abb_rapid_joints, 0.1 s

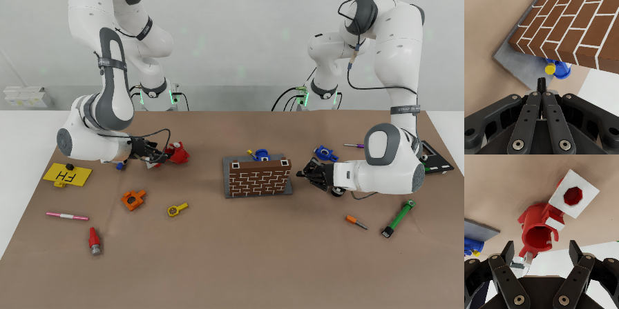R joints -6 15 4 -115 30 95 29, 454 -283 98, -47 50 -72, -67 -74 -7, 78. L joints 4 31 -15 -92 -34 94 41, 555 194 103, -45 -62 -64, -38 -52 77, 0. Camera 1058 -40 876, -60 1 -80, 0 100 1
T_ROB_R: MoveAbsJ [-5.7,14.7,4.0,-114.5,29.6,95.1,28.7], vmax, fine, tool0;
T_ROB_R: g_MoveTo 77.6;
T_ROB_L: MoveAbsJ [4.2,31.4,-15.5,-92.1,-34.5,94.0,41.1], vmax, fine, tool0;
T_ROB_L: g_MoveTo 0.0;

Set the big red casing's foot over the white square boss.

T_ROB_R: MoveAbsJ [-5.7,14.7,4.0,-114.6,29.6,95.2,28.5], vmax, fine, tool0;
